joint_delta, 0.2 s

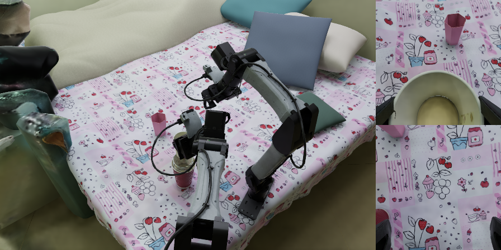R joints -24 76 91 -81 -2 -2, 253 -338 258, 39 -14 -91, -37 -93 -2, 89. L joints -67 93 85 -37 -34 -27, 260 -133 238, 75 -32 -58, -40 -91 -2, 70. Camera -64 360 901, 37 -60 -71, -85 -53 0

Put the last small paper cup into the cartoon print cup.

R500500500500500500501 L504493444557503504499
